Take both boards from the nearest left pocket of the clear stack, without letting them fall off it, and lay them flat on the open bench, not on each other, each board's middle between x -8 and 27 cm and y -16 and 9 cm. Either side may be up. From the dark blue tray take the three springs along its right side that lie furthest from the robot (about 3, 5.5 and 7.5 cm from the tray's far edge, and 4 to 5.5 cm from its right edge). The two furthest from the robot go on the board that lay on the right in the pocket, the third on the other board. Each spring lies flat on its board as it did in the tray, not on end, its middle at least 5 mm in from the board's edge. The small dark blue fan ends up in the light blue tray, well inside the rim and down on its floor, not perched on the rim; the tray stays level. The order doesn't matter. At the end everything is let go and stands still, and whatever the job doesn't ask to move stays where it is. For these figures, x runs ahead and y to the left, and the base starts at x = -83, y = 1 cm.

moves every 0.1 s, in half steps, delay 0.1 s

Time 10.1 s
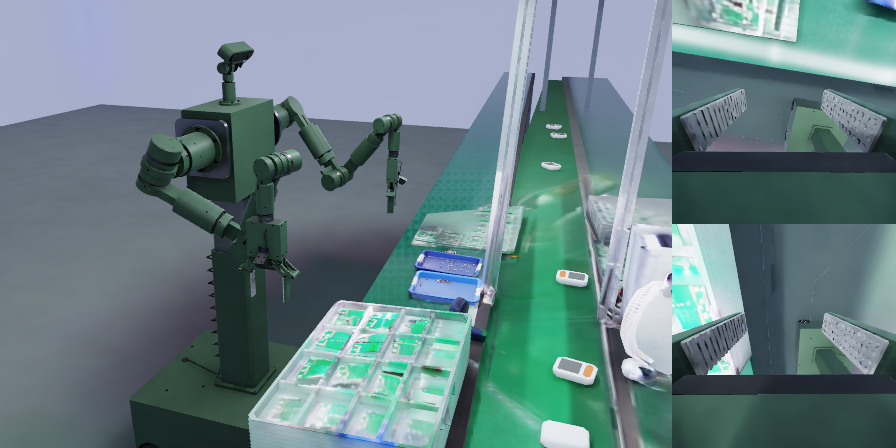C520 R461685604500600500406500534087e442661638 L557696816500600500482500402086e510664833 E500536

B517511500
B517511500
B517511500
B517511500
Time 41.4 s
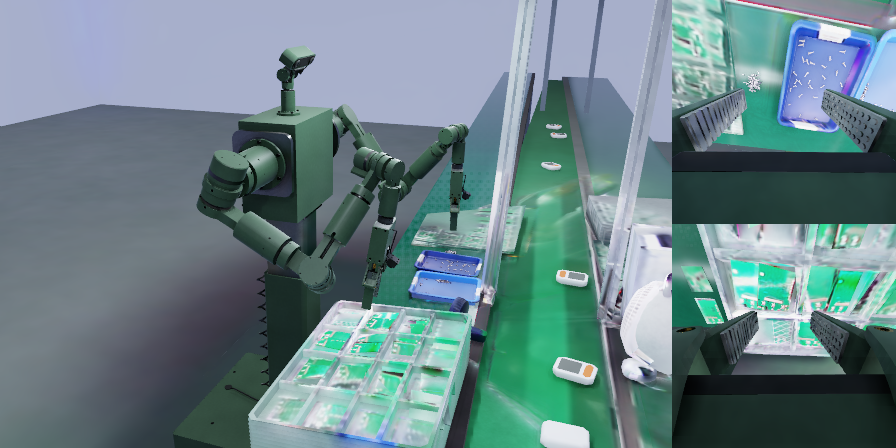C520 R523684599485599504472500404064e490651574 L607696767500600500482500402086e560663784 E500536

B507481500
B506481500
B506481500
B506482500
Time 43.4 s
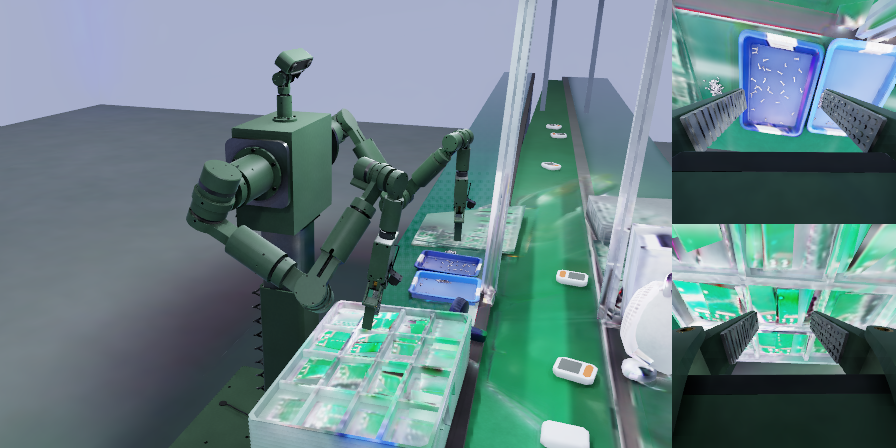C520 R522684576485599504472500404064e489651551 L606696744500600500482500402086e559663761 E500536

hold
hold
hold
E500580
E500580
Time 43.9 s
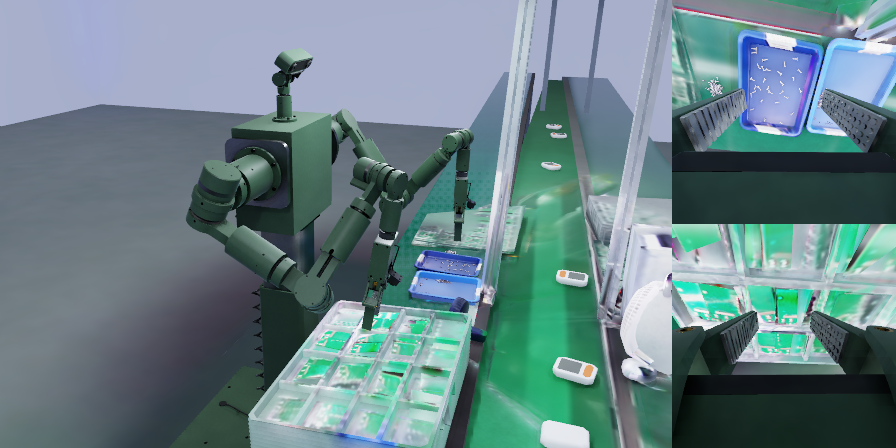C520 R522684575485599504472500404064e489651551 L606696744500600500482500402086e559663761 E500541

E500536
E500505
hold
hold
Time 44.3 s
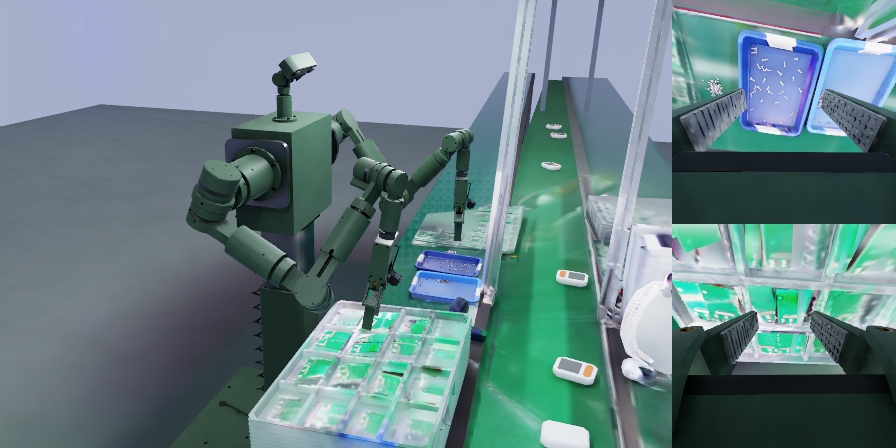C520 R522684575485599504472500404064e489651551 L606697744500600500483500401085e558665761 E500551

L499512496500496500489
L497524492500494500489
L493544488500490500469
L492558484500484500478
L489566481500482500462
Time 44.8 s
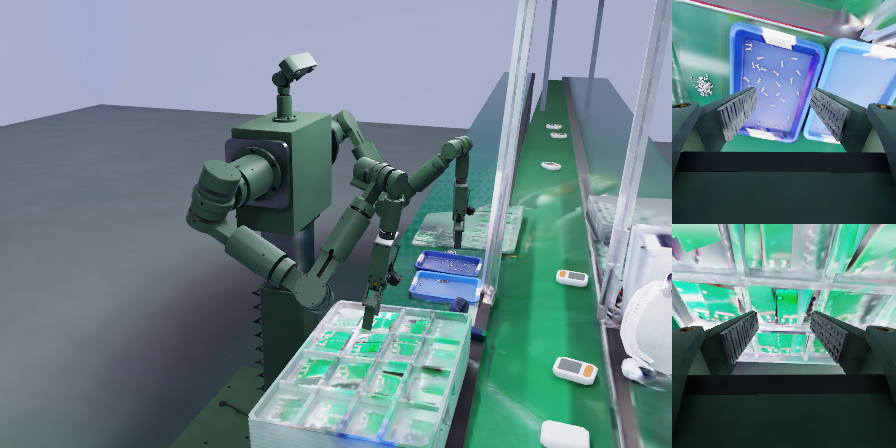C520 R522684575485599504472500404064e489651551 L605705741500600500491500400048e554668760 E500551

L488570479500482500479
L488558485500486500474
L490544489500490500490
L495522493501496502493
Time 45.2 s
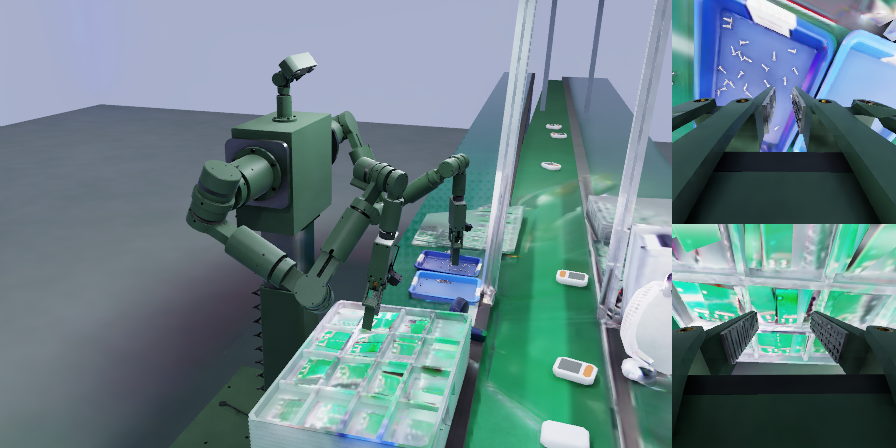C520 R522684575485599504472500404064e489651551 L603718737501600500502500400013e547673759 E500551

L497504499
hold
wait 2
L506508500500498500500
L513516502500496500500
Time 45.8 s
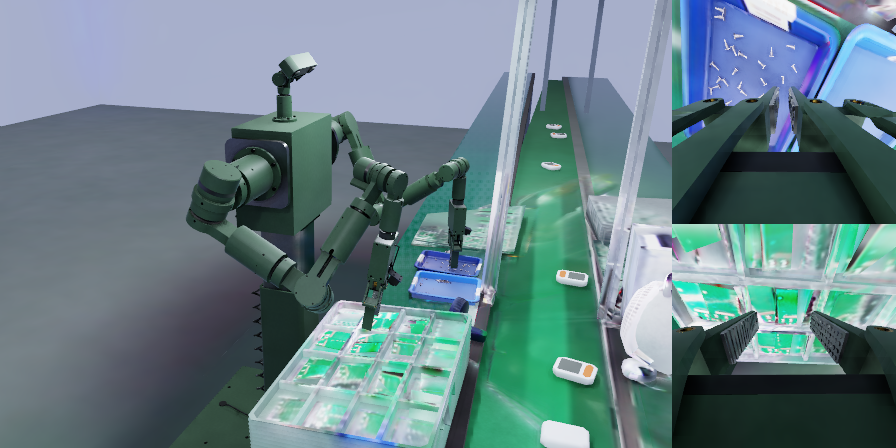C520 R522684575485599504472500404064e489651551 L604720737500600500503500400012e547674759 E500551

L513520502500494500500
L511522502
L505522502
L501520502
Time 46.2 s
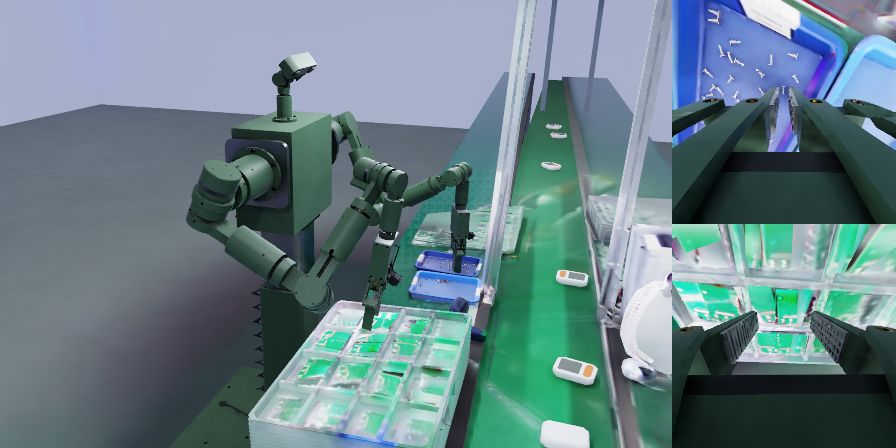C520 R522684575485599504472500404064e489651551 L606724737500600500505500400012e546674760 E500551

L500512500
hold
hold
hold
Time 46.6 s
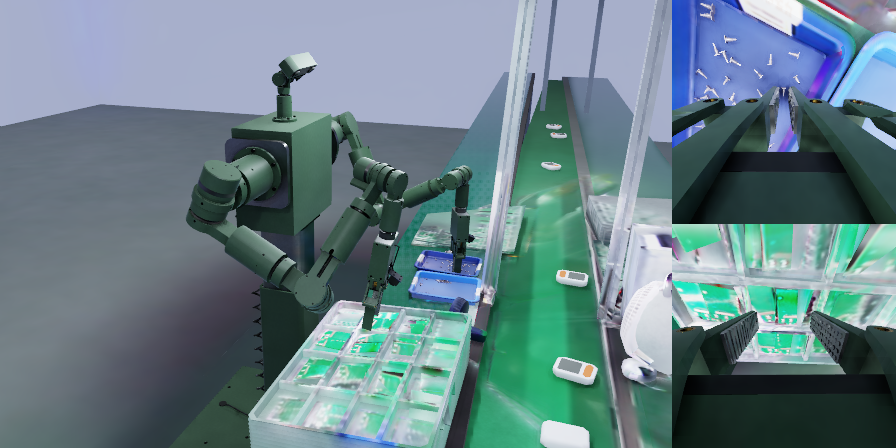C520 R522684575485599504472500404064e489651551 L606725737500600500505500400012e546675761 E500551

L500498500500498500494
L500498500500498500494
hold
hold
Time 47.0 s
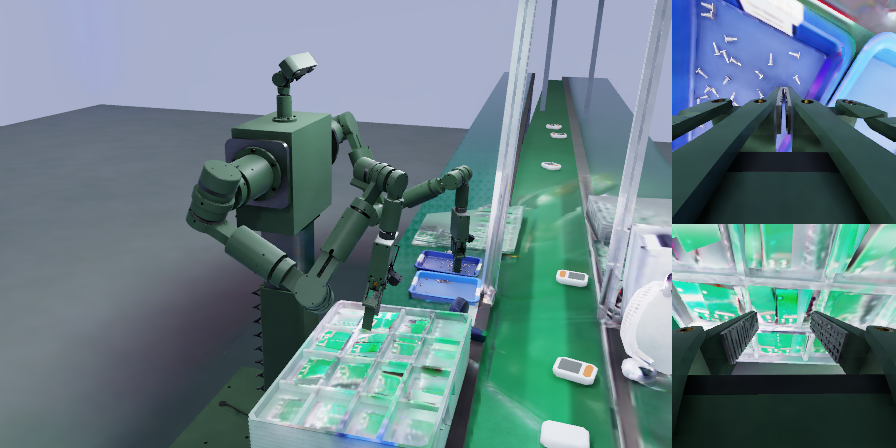C520 R522684575485599504472500404064e489651551 L606725737500600500505500400003e546675760 E500551

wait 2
L500492500
L500484500
L500472500
L500464500
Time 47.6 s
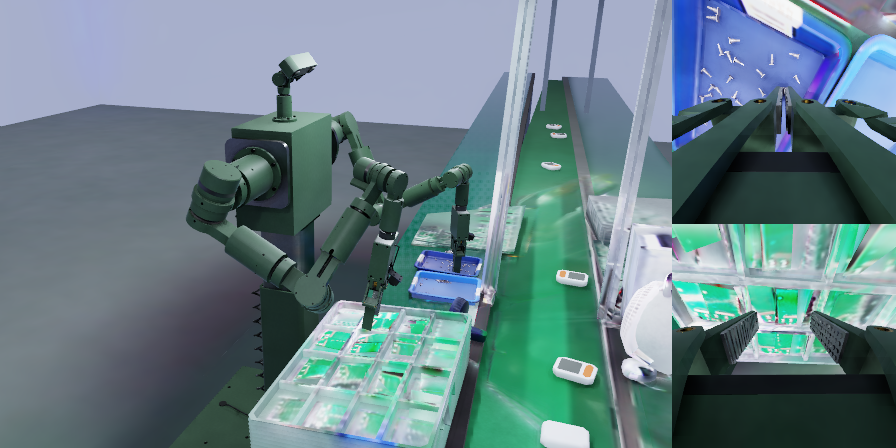C520 R522684575485599504472500404064e489651551 L606722738500600500506500400004e547674760 E500551

L502468499
L502474499
L501486497
L501496497
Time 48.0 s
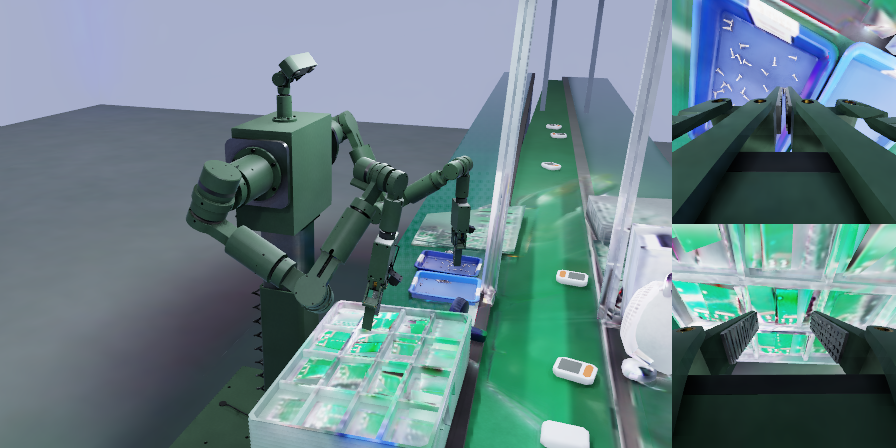C520 R522684575485599504472500404064e489651551 L606717737500600500506500400004e549672758 E500551

hold
hold
L490494491
L481490482
L467486467
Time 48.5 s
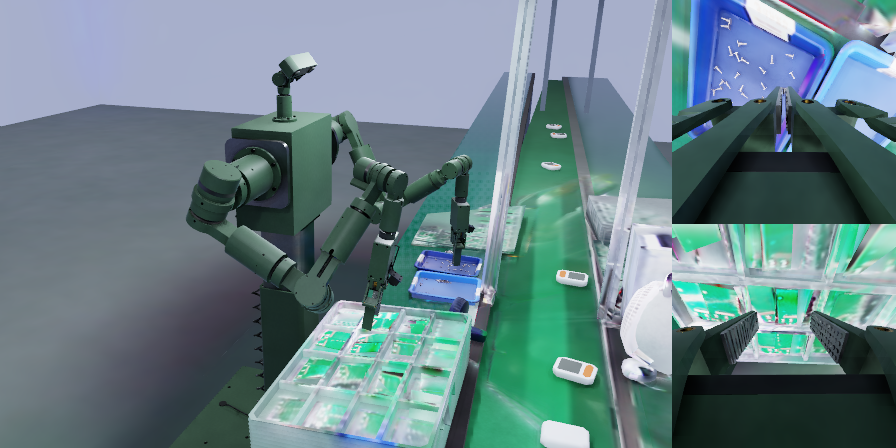C520 R522684575485599504472500404064e489651551 L604716735500600500506500400004e547672756 E500551

L456482456
L442486440500508500500
L432492429500516500500
L428496424498518501500
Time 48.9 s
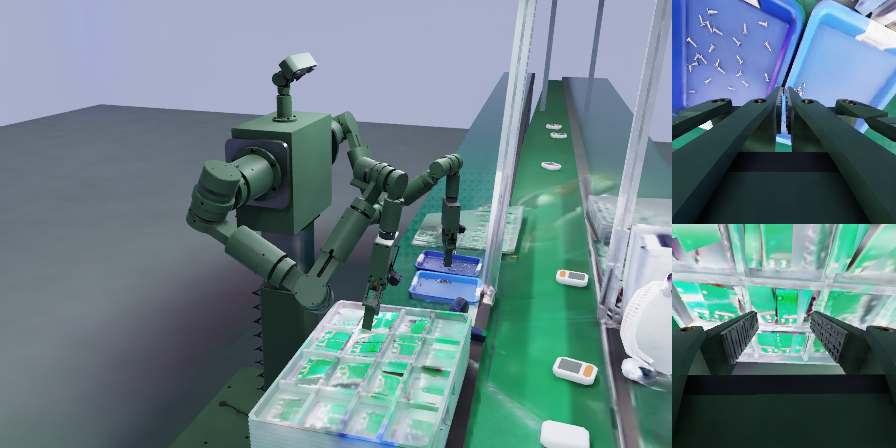C520 R522684575485599504472500404064e489651550 L592713723500600500500500400004e541673749 E500551

L426500425498518501500
L426500425500518500500
L426500425500518500500
L426500425500518500500
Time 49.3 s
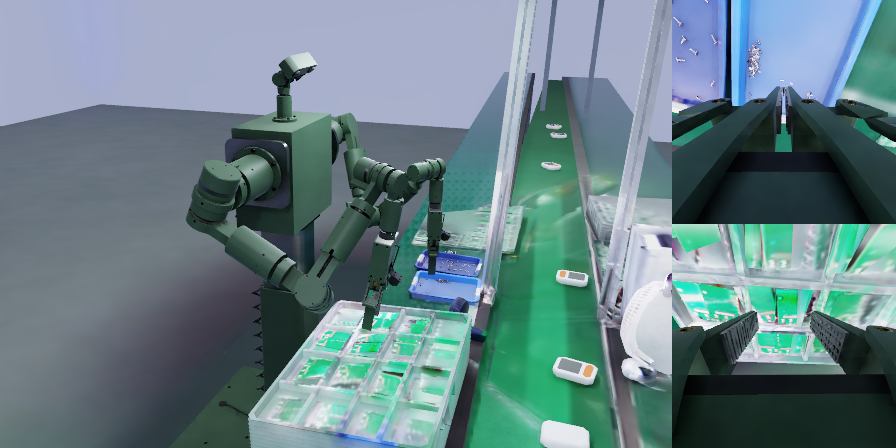C520 R522684575485599504472500404064e489651550 L574713704500600500485500401004e531675740 E500551

L426500425500520500500
L426500425500520500500
L424500425500518500500
L424500425500518500500
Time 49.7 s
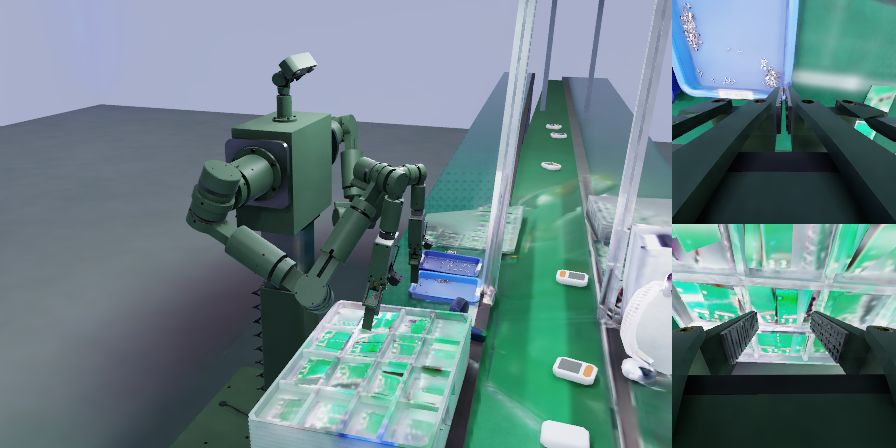C520 R522684575485599504472500404064e489651550 L558713688501600500471500404004e524674733 E500551

L427500427500518500500e487488477
L426500425500520500500e492486477
L429498428500518500500
L430498430501518502500
